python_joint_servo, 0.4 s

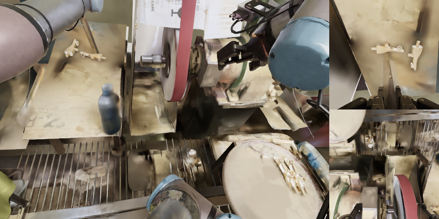R joints 46 -127 112 -95 -70 -41, 373 -279 424, 48 2 -88, -2 100 1, 88. L joints 80 -55 65 -132 -93 2, 865 202 284, 52 -15 -84, 22 97 -3, 21. Camera -6 5 722, 60 -20 -77, -12 -98 15
right.servo_j([0.798, -2.217, 1.947, -1.652, -1.222, -0.711])
right.gripper.move(0.088)
left.servo_j([1.398, -0.955, 1.136, -2.310, -1.624, 0.037])
left.gripper.move(0.021)

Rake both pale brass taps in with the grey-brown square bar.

left.servo_j([1.388, -1.012, 1.159, -2.278, -1.608, 0.030])
left.gripper.move(0.000)
